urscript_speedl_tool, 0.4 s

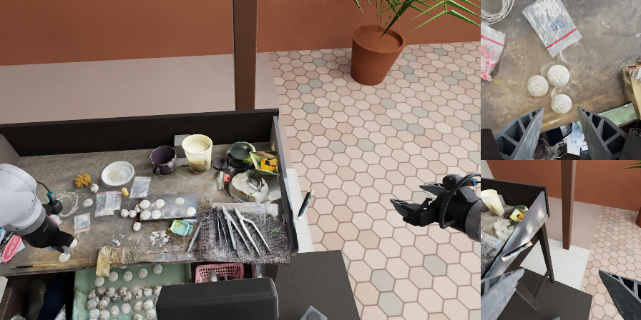R 359 621 416, -36 58 74, 90 2 43, 82. L -456 790 364, 0 100 0, 96 0 -27, 37. Camera 822, -1 77 64, 100 1 0

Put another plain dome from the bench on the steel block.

speedl(in_tool([0.000, 0.000, 0.000, 0.00, 0.00, 0.00]), a=5) # right
rq_move(1) # right
speedl(in_tool([0.001, 0.000, 0.046, 0.00, -0.01, 0.00]), a=5) # left
rq_move(145) # left
